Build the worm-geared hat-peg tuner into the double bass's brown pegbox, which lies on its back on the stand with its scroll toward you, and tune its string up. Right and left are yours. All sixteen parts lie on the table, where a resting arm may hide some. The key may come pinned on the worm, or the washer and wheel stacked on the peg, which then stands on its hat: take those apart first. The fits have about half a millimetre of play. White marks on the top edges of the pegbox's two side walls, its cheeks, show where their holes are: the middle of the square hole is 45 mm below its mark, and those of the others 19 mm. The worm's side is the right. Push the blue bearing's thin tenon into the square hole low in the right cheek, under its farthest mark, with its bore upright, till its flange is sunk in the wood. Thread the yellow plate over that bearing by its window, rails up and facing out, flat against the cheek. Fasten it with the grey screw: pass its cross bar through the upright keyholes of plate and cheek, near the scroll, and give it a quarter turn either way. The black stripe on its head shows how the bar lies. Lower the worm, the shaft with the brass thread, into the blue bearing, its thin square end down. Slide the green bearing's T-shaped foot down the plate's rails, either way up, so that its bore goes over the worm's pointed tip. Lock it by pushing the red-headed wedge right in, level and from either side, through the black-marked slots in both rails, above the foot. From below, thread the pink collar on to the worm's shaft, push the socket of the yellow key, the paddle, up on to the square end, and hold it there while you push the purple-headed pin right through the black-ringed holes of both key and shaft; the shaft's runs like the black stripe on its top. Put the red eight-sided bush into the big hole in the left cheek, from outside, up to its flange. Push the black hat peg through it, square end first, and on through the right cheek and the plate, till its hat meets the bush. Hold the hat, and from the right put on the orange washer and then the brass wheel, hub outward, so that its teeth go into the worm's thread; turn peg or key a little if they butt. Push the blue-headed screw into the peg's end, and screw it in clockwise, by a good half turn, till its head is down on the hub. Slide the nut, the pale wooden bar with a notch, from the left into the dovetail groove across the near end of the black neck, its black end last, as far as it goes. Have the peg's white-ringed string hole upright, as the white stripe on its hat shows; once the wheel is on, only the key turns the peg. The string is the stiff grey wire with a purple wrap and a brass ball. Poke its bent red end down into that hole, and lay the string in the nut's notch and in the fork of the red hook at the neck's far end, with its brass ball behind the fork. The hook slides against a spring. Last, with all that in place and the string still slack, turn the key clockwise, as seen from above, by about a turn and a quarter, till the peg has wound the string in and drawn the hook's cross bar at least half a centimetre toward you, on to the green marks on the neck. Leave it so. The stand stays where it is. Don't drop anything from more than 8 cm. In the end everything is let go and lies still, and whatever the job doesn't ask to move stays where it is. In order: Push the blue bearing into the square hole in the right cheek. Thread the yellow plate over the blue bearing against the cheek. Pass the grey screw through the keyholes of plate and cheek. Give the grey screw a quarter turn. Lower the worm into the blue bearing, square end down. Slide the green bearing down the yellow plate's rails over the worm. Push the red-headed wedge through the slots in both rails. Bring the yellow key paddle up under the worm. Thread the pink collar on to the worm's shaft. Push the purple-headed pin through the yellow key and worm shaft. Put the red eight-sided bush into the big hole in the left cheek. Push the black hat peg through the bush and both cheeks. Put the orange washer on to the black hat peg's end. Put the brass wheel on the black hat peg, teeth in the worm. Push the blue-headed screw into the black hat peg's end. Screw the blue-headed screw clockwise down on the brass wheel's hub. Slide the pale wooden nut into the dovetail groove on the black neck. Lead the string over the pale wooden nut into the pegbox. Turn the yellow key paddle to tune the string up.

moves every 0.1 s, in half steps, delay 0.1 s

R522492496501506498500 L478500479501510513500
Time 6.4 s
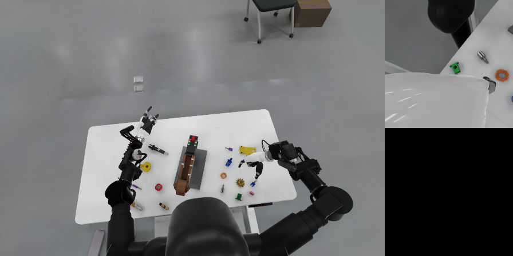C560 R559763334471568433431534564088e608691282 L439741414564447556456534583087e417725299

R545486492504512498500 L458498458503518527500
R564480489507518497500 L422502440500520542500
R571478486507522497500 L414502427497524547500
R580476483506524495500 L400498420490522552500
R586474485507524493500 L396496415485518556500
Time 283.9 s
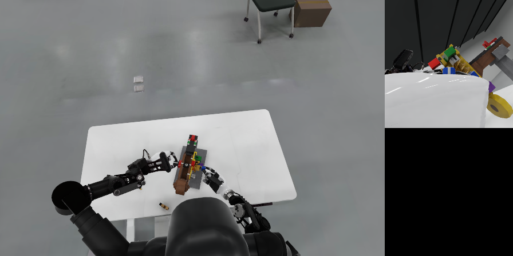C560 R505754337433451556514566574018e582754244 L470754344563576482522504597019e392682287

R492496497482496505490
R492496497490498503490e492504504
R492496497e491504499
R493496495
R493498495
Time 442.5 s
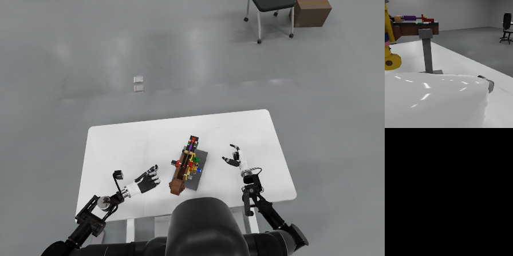C560 R536769366414510551551499586075e589749260 L450730333555428543546568557010e377720244

L536556508540502548500e507518525
L535554505538502547500
L534554507533500543500
L531548505530502538500
L529540504529502532500
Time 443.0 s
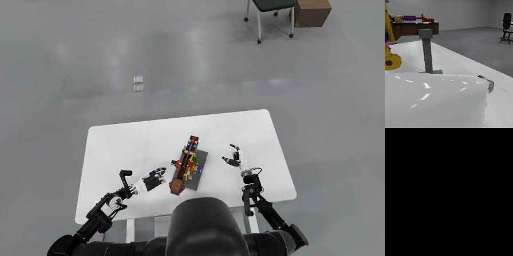C560 R536769366414510551551499586075e589749260 L460747334586452519515558580010e379725249

L524532505525500527500
L520528502520500524500
L514514500511502512500
L507500500
hold
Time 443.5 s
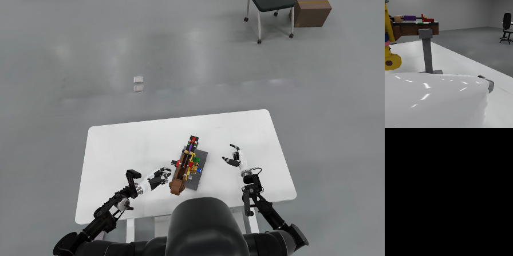C560 R536769366414510551551499586075e589749260 L464755334594468511505546588010e381729251

hold
hold
L515500496
L530500492
L532498489
L526496491
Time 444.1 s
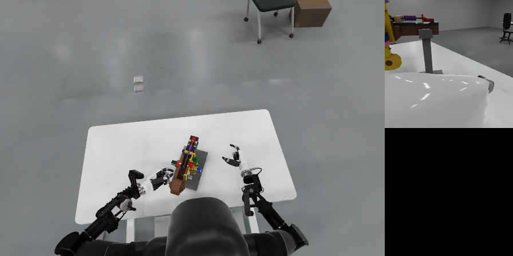C560 R536769366414510551551499586075e589749260 L468755333594469511505546589010e382730252

L513498495
L506498499
hold
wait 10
L507498497
L511498495
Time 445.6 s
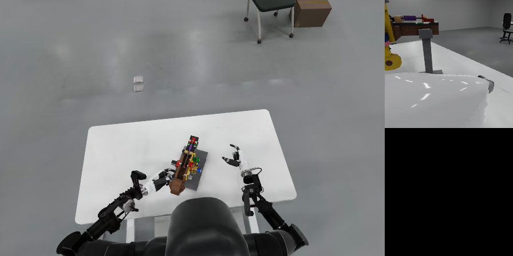C560 R536769366414510551551499586075e589749260 L470755333594469511505546589010e383731252

L515498493
L516498494
L516498494
L515498493
L515500493
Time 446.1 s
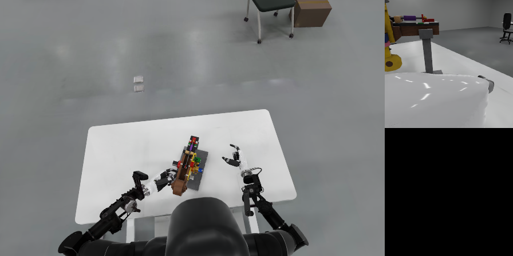C560 R536769366414510551551499586075e589749260 L472755332594469512504546589010e383732252

L516500494
L512498494
L506498495
L505500496
L505500496
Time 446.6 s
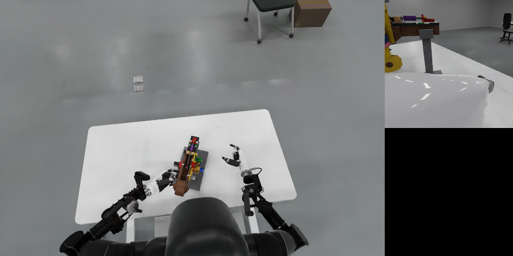C560 R536769366414510551551499586075e589749260 L474755332594468512504546589010e384733253

L505500496
L503500495
L503500495
L503500495
L503500495
L503500495
L503500495
L503500495
L503500495
L473498503
L445498512500502503500
L437492524514508522500
L449480523527518538500
L462466527535520544500
L466464527537520548500
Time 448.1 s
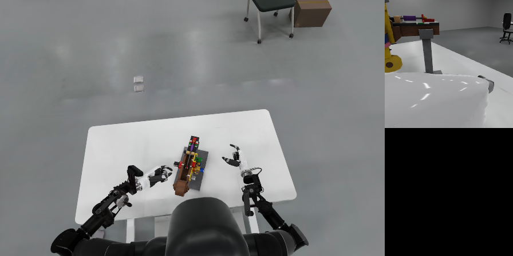C560 R536769366414510551551499586075e589749260 L466752333598479499509538592010e380726254

L464462526537520551507
L460460528539516552507
L454458531539512552514
L452454530537512551513
L445450532539508552518
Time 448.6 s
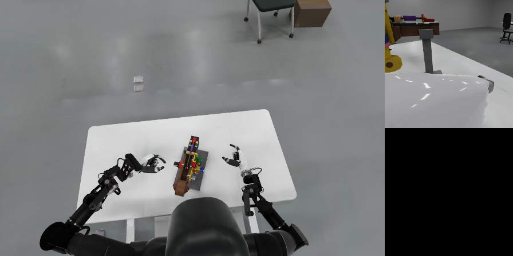C560 R536769366414510551551499586075e589749260 L457743339593533482516508598019e376712260

L443444536539504552514
L441444532537500548518
L442442530537498545514
L446446525530496541510
L449448523527494534505
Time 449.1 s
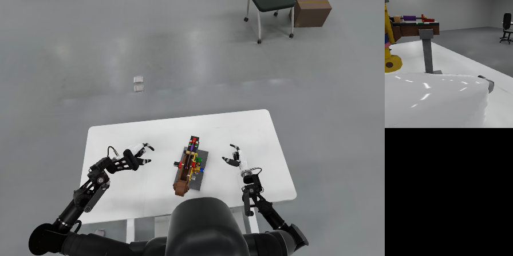C560 R536769366414510551551499586075e589749260 L443731346568573497521485597043e375702259

L469468512516496519500e498472489
L488488504505498506500e499482494
L496494502
L498494503
L498494503
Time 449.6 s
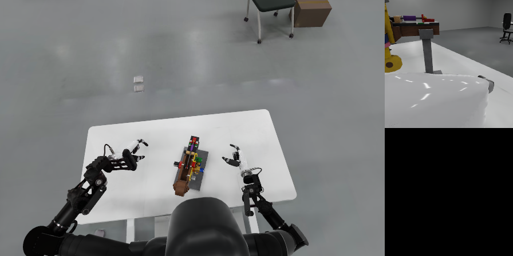C560 R536769366414510551551499586075e589749260 L438727348558581505522479595045e374697258

L498494503
L498496503
hold
hold
hold
hold
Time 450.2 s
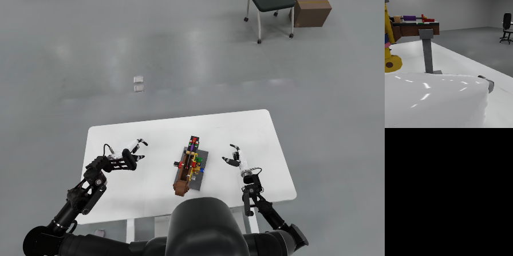C560 R536769366414510551551499586075e589749260 L438726348559581505522478595045e374697258

hold
hold
hold
hold
hold
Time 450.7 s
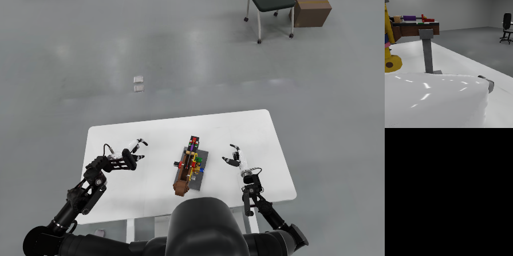C560 R536769366414510551551499586075e589749260 L438726349559581505521478595045e374697258

hold
hold
hold
hold
hold
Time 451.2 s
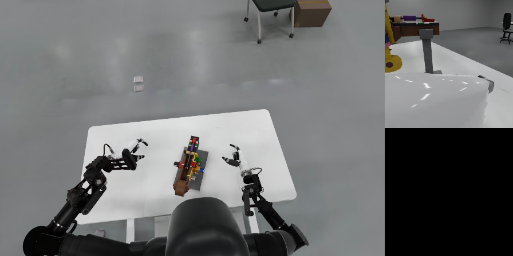C560 R536769366414510551551499586076e589749260 L438726349559581505521478595045e374697258

done
